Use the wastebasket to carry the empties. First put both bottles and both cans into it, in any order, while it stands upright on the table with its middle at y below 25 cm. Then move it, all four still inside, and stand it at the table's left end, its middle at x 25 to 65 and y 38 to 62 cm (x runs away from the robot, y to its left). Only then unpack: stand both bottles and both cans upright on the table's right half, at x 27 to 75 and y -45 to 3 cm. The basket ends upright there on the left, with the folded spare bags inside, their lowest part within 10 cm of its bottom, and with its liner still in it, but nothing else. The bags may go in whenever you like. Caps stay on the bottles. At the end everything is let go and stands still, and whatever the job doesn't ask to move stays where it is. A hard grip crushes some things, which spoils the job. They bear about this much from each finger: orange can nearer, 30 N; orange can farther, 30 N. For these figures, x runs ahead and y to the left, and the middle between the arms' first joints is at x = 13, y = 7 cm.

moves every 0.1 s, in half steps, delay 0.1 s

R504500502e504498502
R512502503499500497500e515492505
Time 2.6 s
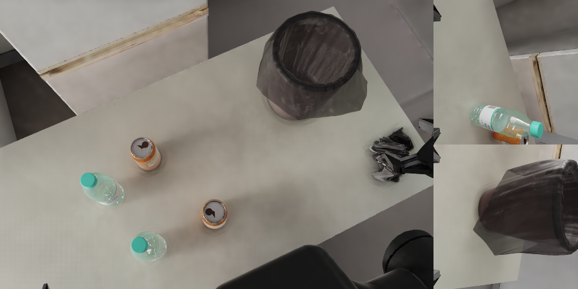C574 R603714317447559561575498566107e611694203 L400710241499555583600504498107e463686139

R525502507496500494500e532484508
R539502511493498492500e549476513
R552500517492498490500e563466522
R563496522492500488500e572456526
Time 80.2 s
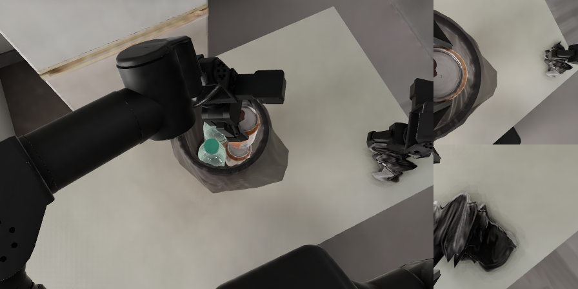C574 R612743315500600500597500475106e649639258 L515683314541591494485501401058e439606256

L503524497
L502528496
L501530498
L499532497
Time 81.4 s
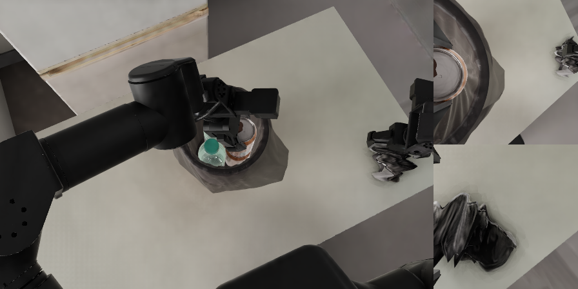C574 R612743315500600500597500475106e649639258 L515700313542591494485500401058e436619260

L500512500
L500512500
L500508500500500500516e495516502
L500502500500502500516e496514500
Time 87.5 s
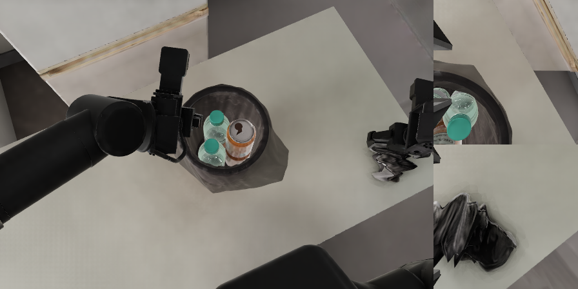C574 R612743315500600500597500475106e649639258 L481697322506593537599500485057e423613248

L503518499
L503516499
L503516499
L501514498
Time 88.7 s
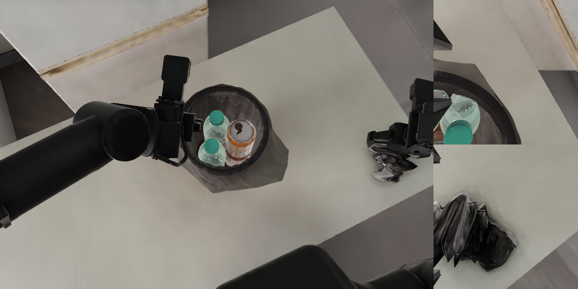C574 R612743315500600500597500475106e649639258 L481703322506593537599500485057e423617250

L503512499
L503512499
L501508498
L500504500
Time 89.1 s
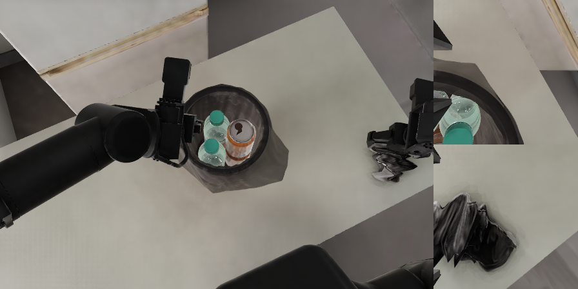C574 R612743315500600500597500475106e649639258 L481705322506593537599500485057e423618250

hold
hold
L500502500500500500460
L500502500500500500460
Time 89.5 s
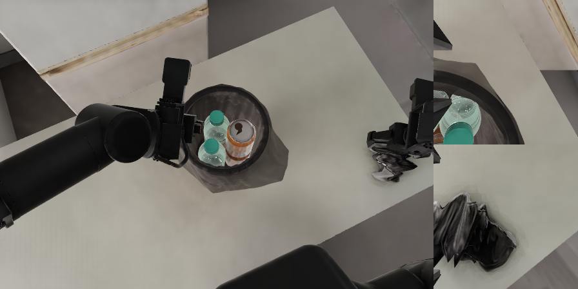C574 R612743315500600500597500475106e649639258 L481705322506593537599500485046e423618250

L500502500500500500460
L503502499498500499468
L503502499498500499468
L503502499500500500468
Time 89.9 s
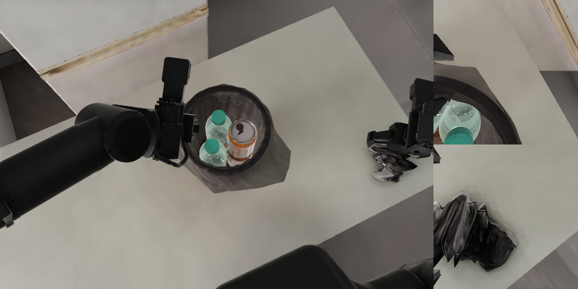C574 R612743315500600500597500475106e649639258 L481705322506593537599500485033e423618250

L492502494
L479502488
L472502485
L468502483
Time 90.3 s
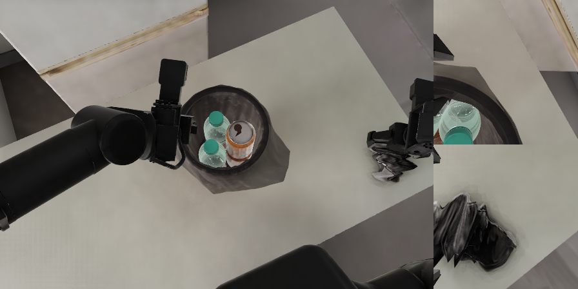C574 R612743315500600500597500475106e649639258 L479705321506592538599499485032e421618248

L467502485499498502490
L473502488
L474500489
L471500487
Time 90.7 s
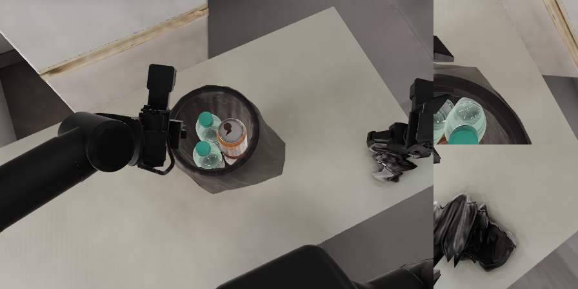C574 R612743315500600500597500475106e649639258 L474705318506593537599499486029e417618244

L466500487499498502490
L466500487
L466500487
L466500487
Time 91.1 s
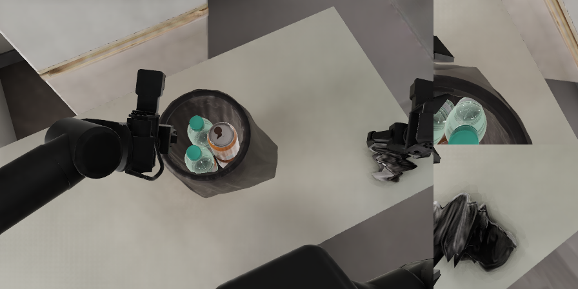C574 R612743315500600500597500475106e649639258 L469705316506593537599499486029e414618241

L466500487499498502490
L470500489
L469500491
L467498490501498503490
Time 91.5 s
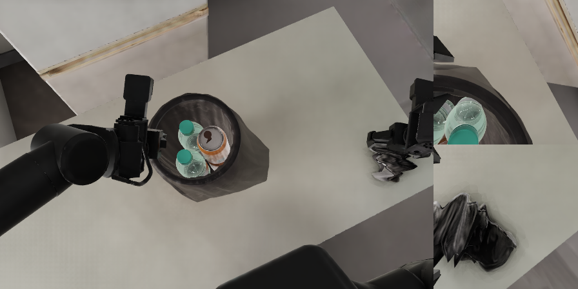C574 R612743315500600500597500475106e649639258 L464705314506593537599499487029e412618237

L466498489
L466500487
L466500487499498502490
L466500487
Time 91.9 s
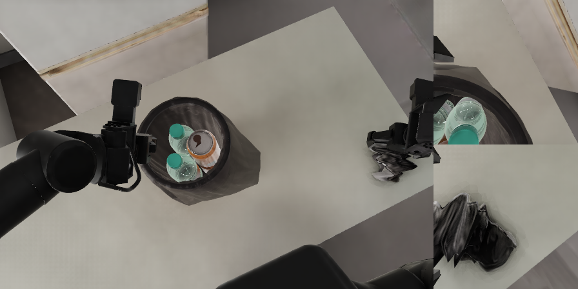C574 R612743315500600500597500475106e649639258 L458705311505593537599499488029e409619232

L466500487501498503490
L468498488
L468500488499498502490
L466500489
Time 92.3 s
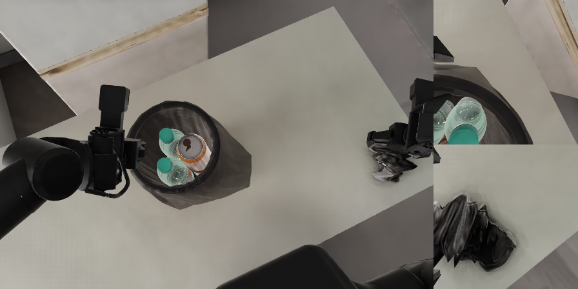C574 R612743315500600500597500475106e649639258 L454705309505593537599499489029e406619228

L466500489499496502490
L464498488
L466498489
L466498487
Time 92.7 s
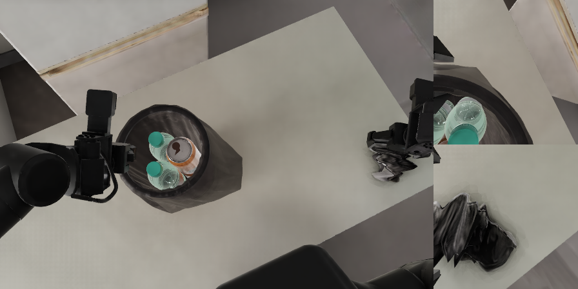C574 R612743315500600500597500475106e649639258 L448705306505593537600499490029e404620224

L466500487
L467500490502498501490
L467498490
L466498487
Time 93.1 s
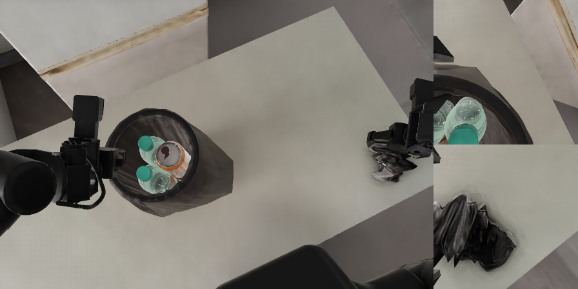C574 R612743315500600500597500475106e649639258 L443705304505593537600499491029e402620219

L466500487499498502490
L468500488
L466498489501496503490
L464498488
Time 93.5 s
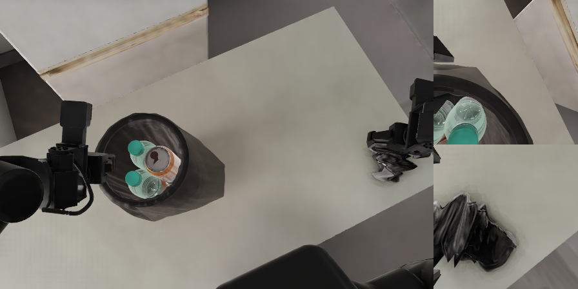C574 R612743315500600500597500475106e649639258 L438705302505593537600498492029e401621215

L466498487
L468500488
L467500490
L466500489499496502490
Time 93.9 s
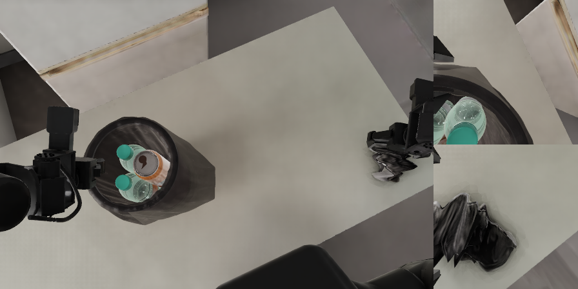C574 R612743315500600500597500475106e649639258 L432705299504593538600499492029e400623210

L464500488
L465498486
L465498486
L464500488
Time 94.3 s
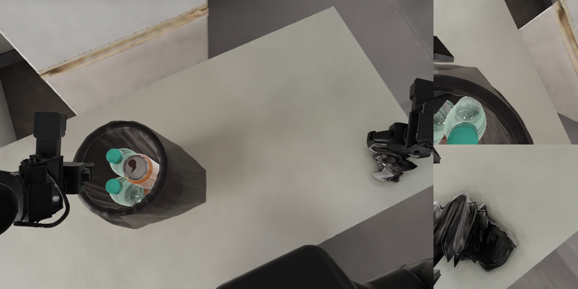C574 R612743315500600500597500475106e649639258 L427705297504593537600499493029e399624207

L466500489
L466498489501496503490
L466498489
L464500488
